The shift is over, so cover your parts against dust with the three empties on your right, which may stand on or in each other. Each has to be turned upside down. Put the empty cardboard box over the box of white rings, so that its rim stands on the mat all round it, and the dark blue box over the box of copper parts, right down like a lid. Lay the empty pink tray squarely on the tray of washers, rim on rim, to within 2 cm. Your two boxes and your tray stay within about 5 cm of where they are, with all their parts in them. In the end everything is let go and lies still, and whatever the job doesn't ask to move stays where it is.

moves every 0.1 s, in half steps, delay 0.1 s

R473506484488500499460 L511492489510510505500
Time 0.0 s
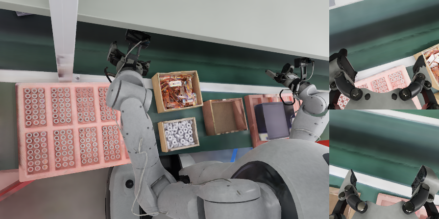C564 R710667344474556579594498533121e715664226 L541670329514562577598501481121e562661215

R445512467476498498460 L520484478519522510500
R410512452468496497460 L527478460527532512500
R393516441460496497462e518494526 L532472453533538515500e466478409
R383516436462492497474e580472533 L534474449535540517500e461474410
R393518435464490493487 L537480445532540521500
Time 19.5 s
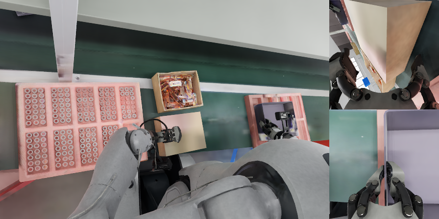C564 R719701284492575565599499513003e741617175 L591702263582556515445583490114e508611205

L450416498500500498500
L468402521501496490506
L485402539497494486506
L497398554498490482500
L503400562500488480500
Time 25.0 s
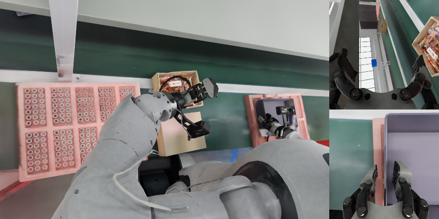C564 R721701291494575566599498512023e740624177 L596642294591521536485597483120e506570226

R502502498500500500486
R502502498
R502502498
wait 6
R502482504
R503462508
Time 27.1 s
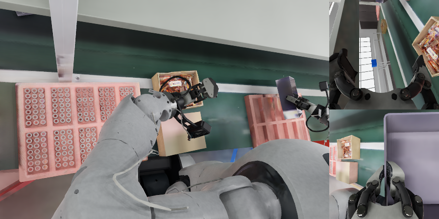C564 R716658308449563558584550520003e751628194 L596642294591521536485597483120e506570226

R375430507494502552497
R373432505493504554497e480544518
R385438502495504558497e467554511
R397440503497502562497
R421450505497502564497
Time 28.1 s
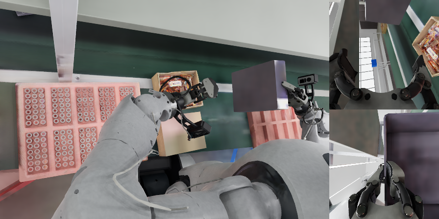C564 R679632312419490558494599510003e734649199 L596642294591521536485597483120e506570226

R517484513504502567497
R521488514504500567497
R513494515500496566497
R507496515499494564497
R493500515495492564497
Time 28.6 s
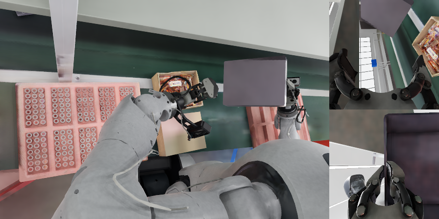C564 R684631315438446557440579510003e716659202 L596642294591521536485597483120e506570226

R482506519491490563497
R458512519485482561497
R442518519479478558497
R420524519474472552497e425506508
R406530520472466548497
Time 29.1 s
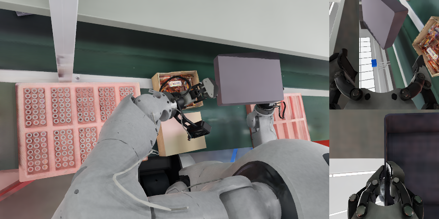C564 R677636320465429561408537490003e700663206 L596642294591521536485597483120e506570226

R414526517477470540497
R427520514479474532497
R449512510486482523497
R461506507491488517497
R482498504495494510497
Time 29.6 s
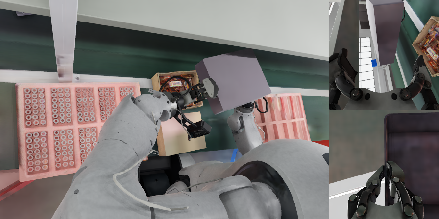C564 R659644325471433568407505465003e689663208 L596642294591521536485597483120e506570226

R492492499
R500490498
R500490498
R500490500
R500492500
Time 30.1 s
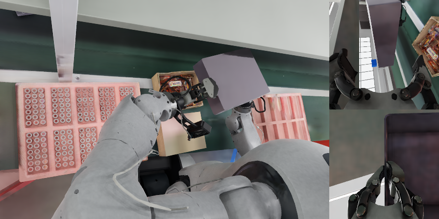C564 R657645325471433569407502463003e687663208 L596642294591521536485597483120e506570226

R500494500
hold
hold
hold
L516502505500502500477
L529504511498502498477
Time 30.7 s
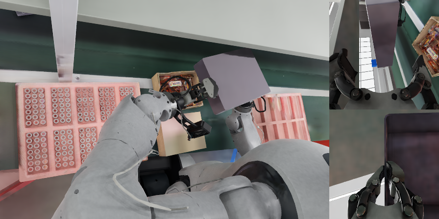C564 R657644325471433568407502463003e687663208 L596642294591521535484597483116e506571227

L543504518500502496485
L548506520
L541508514
L534512507
L524510504
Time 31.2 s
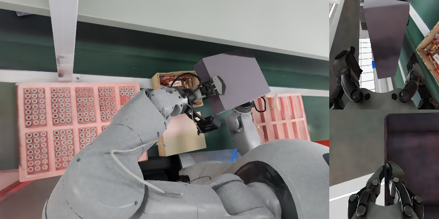C564 R657644325471433568407502463003e687663208 L606643298592519534486598483097e506576234

L516506503
L508504503498500500460
L502502502500500500460
L500502502500500500460
L500500504500500500460
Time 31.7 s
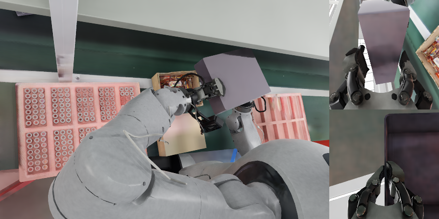C564 R658644325472432568407502463003e687663208 L609644299592519534486597482064e508575239

R498504500 L500498502500500500460
R496502500 L500498502500500500460
R496502500 L500498502500500500460
R498502500
R498502498
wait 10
R498502500500500500540
R498502500500500500540
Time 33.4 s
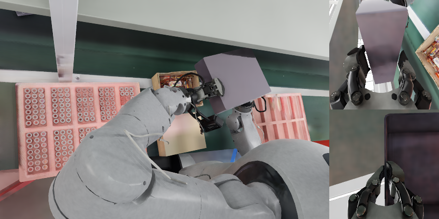C564 R657644325471432568407502463007e687663208 L609644299592520534486597482061e508575239

R502502500500500500532
R504502502500500500512
R504502502
hold
hold
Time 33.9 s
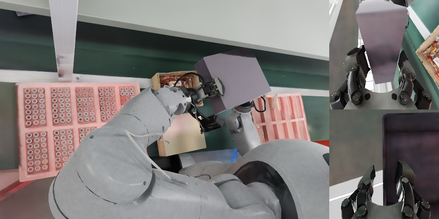C564 R657644325471432568407502463043e687663208 L609644299592520534486597482061e508575239

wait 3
R508518481
R515536463
R541552447495506486500
R563554439495514469500
R583538441492520451500 L480520504502504504490
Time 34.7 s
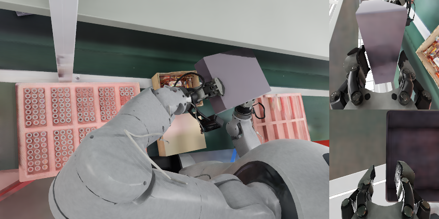C564 R663651317469435569406508465043e692661202 L609644299592520534486597482061e508575240

R591522449491522443500 L461538507503506506490
R598508454491524439500 L439564513503508510490
R596506458491526439500 L429580512503512514490
R594502460493524439515e534442431 L433590514503510516490
R592504462491522439515 L445590513503510512490
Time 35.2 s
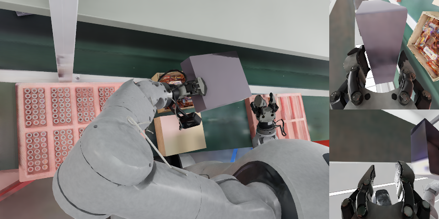C564 R686655306458460581416552482045e706650183 L597656301593525527477597488061e509578244

R593504466491522437510 L457592508501510510490
R591504466491520437500 L463594507501508510490e517546542
R591504468493516437500 L472580504499506510490e513546531
R591506470493512435500 L478568504499504508490
R591508472494510433500 L486548503500504504490
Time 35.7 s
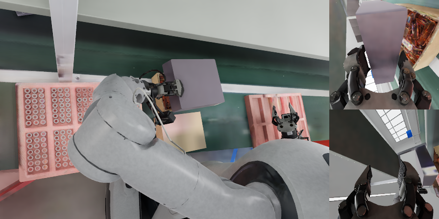C564 R709656297459490591455588489058e712637170 L587677304592533520468595492061e513585254

R589506473493508435500e516460479 L488536501500504504490
R586508477491504435500 L494520501
R586506481491502435500 L498508500
R584508483491498435500
R582512483491496435500
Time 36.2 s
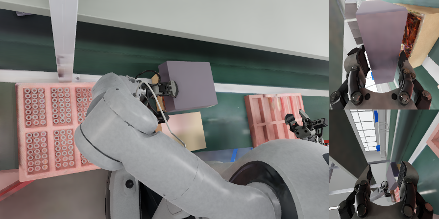C564 R731659292466520592511598483058e719627166 L585682304592535518466594493061e515589258

R582518483489490435500
R580524483489486437500
R580530483487482439500e537488513
R578536483485480441500e537492517
R576538484485476443500
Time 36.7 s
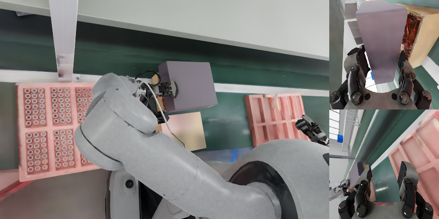C564 R750666287475546585565573479058e728621168 L585683304592535518466594493061e515589258

R570544484480472446500
R568552484476470448500
R563556485476466450500
R562560483476464452500
R562560483474464454500
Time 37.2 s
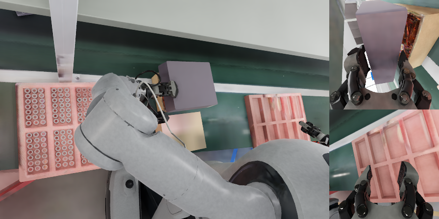C564 R768680282483572568595530492058e740617174 L585683304592535518466594493061e515589258

R549552486477470462500
R541542491483474468500e524502526
R527532492486480477500e515506517
R518522496491486483500
R506512499497492492500
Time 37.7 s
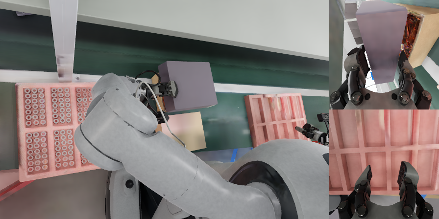C564 R779691278494585552599500512058e747616181 L585683304592535518466594493061e515589258

R500506498
hold
hold
L494506498498500504490
L490512497497498508490
L494524498
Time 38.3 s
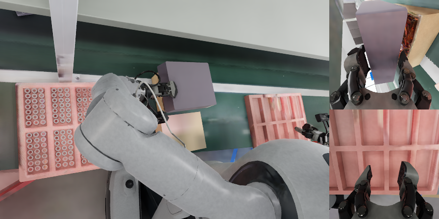C564 R780692278495586551599498514058e748616181 L584684304591537519464593492061e516590258

L500536498
L502546496
L502546498
L504538500
L504532500
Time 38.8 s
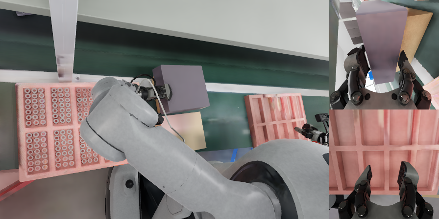C564 R780692278494586551599498514058e748616181 L583693304591538519463592492061e518595261

L504522502
L502520496
L500510496
L500504498
hold
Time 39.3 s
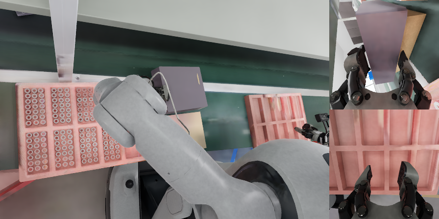C564 R780692278494586551599498514058e748616182 L584697304591538519463593492061e523597267

hold
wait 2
R502520504 L500502498500502502514
R503542508 L500500498500502500506
R501562514 L508502501500500504519
R502572518 L518502504497500510514
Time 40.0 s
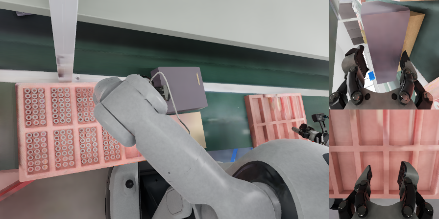C564 R780698279495586551599498514058e748618183 L584698304590539519462592492070e524597267

R501560516 L526510504497502514525
R499544512 L528520506499502516518e505492506
R501528510 L524522502497500514518e505498506
R501520506 L522516504497500510510
R502508504500502500460 L504504498499502506506
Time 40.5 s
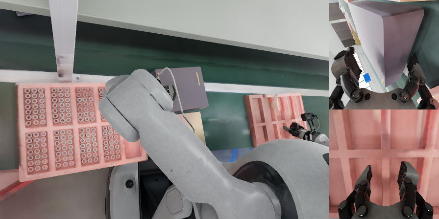C564 R780710281494586551599498514058e750623188 L589703305584551518450586489102e525594269

R500502502500500500460 L486490495
R500500502500500500460 L466476493
R500500502500500500473 L459464490
R502498502500500500482 L453438490496496498500
R502498502500500500482 L451416486493494493500
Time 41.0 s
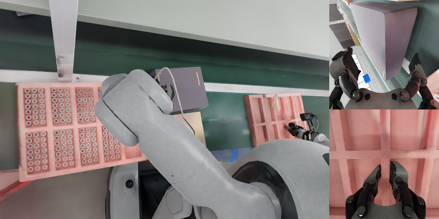C564 R780711282494586551599499514018e750623189 L583698303584552517449585489105e522589265

R500500502500500500482 L473406484482488480515
L494410477470480471515e454476426
L508420473466478469510e458490428
L514422477469478467500
L518426475469480467500
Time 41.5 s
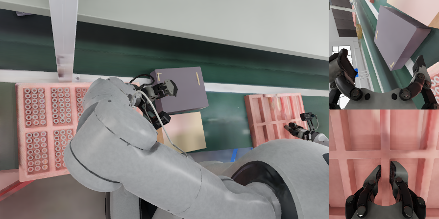C564 R780711282494586550599499514018e750623189 L579677297590539518470588462120e511581250

L518430473467478467500
L522430474467478467500
L528430472467478467500
L534430473467480465500
L538428473467480465500
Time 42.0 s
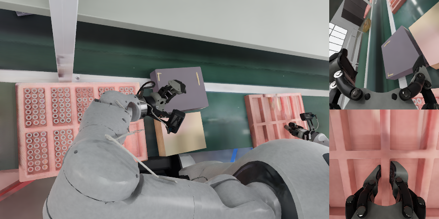C564 R780711282494586550599499514018e750623189 L584660290594519528505574433120e506580234

L543430471467478467500e488508423
L548428474469478467500e499478468
L544436478472482470500
L536454475476488478500
L528468480481492484500
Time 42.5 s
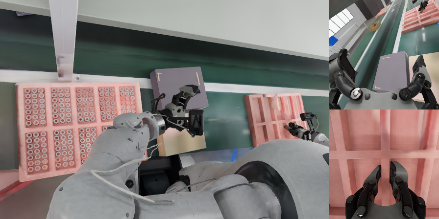C564 R780711282494586550599499514018e750623189 L594644284590503543537546419120e504577224

L521476484487494489500
L511486493495498494500
L504494494
hold
hold
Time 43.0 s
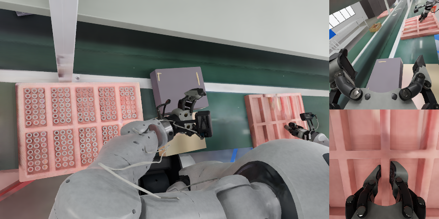C564 R780711282494586550599499514018e750623189 L598640281589500545542537417120e505574226

hold
R500472500
R500446500
R495414492504496496490
R488400479506490495490
R468402451513476491490
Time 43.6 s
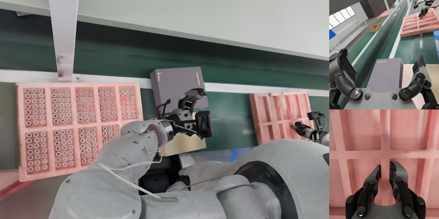C564 R779699281494586552599497516018e748619184 L598640281589500545542537417120e505574226

R454408426519466486490
R446418407524462482490
R442420407528462482490
R430420430536464483490e392464429
R422416453542464481490e403448442
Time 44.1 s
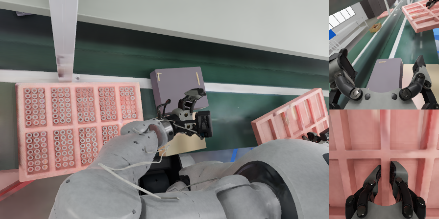C564 R766676264485574566586477545018e728614165 L598640281589500545542537417120e505574226

R403414480548460480490e411454456
R392408497554458478490e417462465
R382410522558460481490e430484478
R386422539555466485490
R395430555555472489490
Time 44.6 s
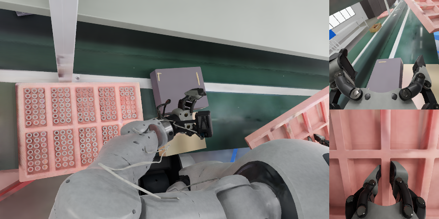C564 R744656265471543585563441551018e711608157 L598640281589500545542537417120e505574226

R402434564555474491490
R400438570553474492490
R398440570553476490490e496578526
R392442567553476490490e501580532
R392444563551476490490
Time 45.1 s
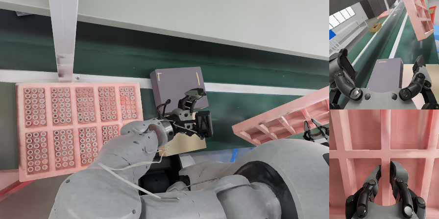C564 R719641282453504588545415528018e708622161 L598640281589500545542537417120e505574226

R387452555549476490490
R381456550547476488490
R378466542543478488490
R377472536543478488490
R377484526537480487490
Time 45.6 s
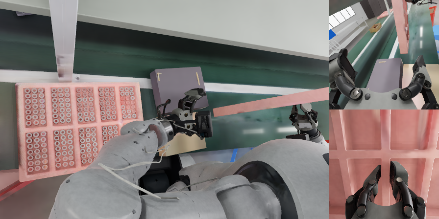C564 R691632295436477573531405498018e711639172 L598640281589500545542537417120e505574226

R378494520533484487490
R376500514531486489490
R377502510529486488490e504538549
R395502507525488490490e508532545
R411502505521488492490
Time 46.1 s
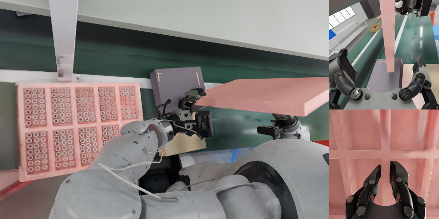C564 R660632300424468556520406474018e711650184 L598640281589500545542537417120e505574226

R437500505515494493490
R455498504510496495490
R478498502e513506515
R494498501e517500507
hold
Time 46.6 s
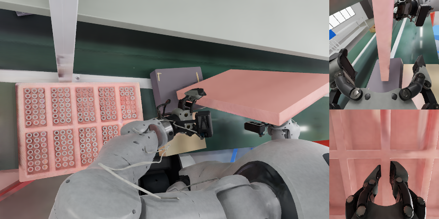C564 R648632301420467549517408465018e711655190 L598640281589500545542537417120e505574226

hold
hold
hold
L517500509500500500460
L537500519500500500460
L554494527500500498467
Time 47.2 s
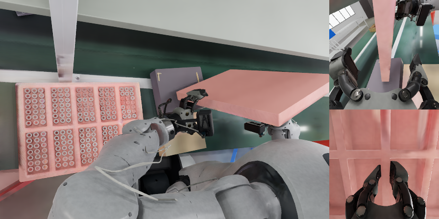C564 R648632301419467549517408465018e712655191 L600641283589501545542537417099e505579223

L564492531500500498486
L552488530502496496495
L537480533506494495500
L529490516
L519494512
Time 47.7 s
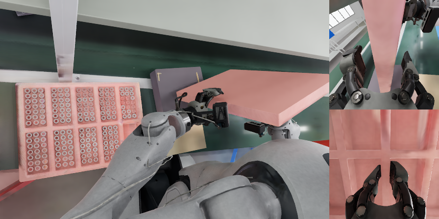C564 R648632301419467549517408465018e712655191 L612640289589500545542537417075e506608206

L510500505500500500460
L504500502500500500460
L500502500500500500460
L500502500500498500460
L500502502500498500464
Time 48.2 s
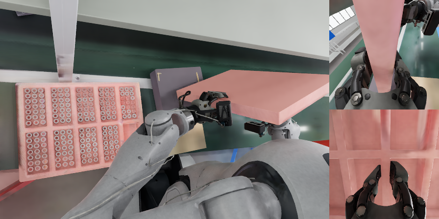C564 R648632301420467549517408465018e712655191 L614640289589499545542537417037e508613206

L500502502498500500464
L500502500500500500464
hold
hold
hold
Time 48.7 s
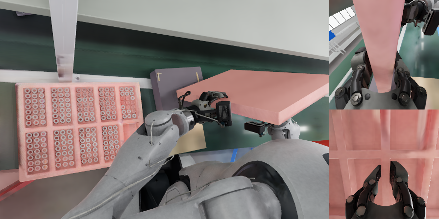C564 R648632301420467549517408465018e712655191 L614640290589499545542537417037e508613205

hold
R498500500500500500540
R498500500500500500540
R500500502500500500534
R502500502500500500514
hold
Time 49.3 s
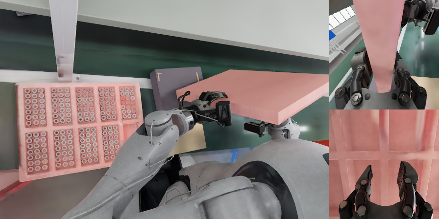C564 R648632301419467549517408465056e713654190 L614640290589500546542537418037e508613205

hold
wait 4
R515510483
R533520465
R558534457494502499500
R574542456488506501500
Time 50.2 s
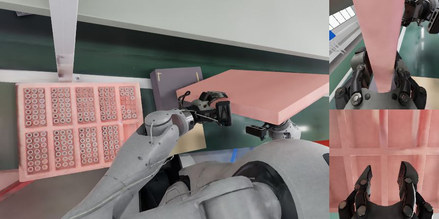C564 R653634297420466549518408465057e715651187 L614640290589499546542537418037e507611206

R589548489478510500500e546448460 L468504495504496500490
R597550520468514501500e550460482 L435508488510492503490
R599546541464516501500 L399524479513488507490
R596542546462516501500 L382532472516488505490e513468417
R583532541470514501540 L369544459517488511490e550558318
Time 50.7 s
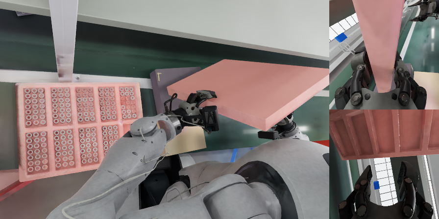C564 R676645299427478565518403487057e723642180 L602640288586494552549543424037e503592213

R569526534476512500540 L334530466528478506490e567606249
R550520526482508500540 L307530454529470509490e589618208
R537512519488504499532 L292532438529462511490e611632180
R517506509494502499520 L290534418525454512490e642642149
R506500502498502500509 L290534400521446512490e672652129
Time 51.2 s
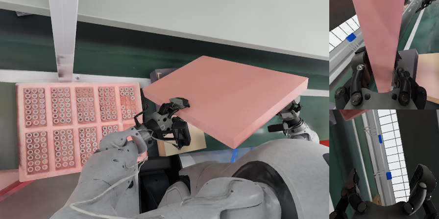C564 R690650306433490573519402504115e728640181 L579645282580491559554553434037e504582211

L298534378517438511490e708656110
L307536361513432509490e742662105
L325536345509424507490e780666112
L347540337508416501490e807674149
L378548333510410499490e817674214
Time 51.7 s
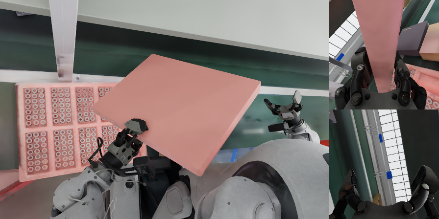C564 R691651306433490574519402504120e728640181 L545648263563500578559565452037e517578182

L403558341512408497490e795654310
L432556354509416507490e750604397
L449540373502432522490e684548457
L461530412495454536490
L469532441492466542490
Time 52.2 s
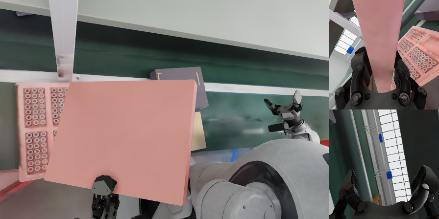C564 R691650306433490574519402504120e728640181 L525658229509501600565575493037e568598147

L476548478490476545490e564544507
L476560504488484549490e551562512
L473564534490490551490
L474568548488494551490
L482560549490498541490
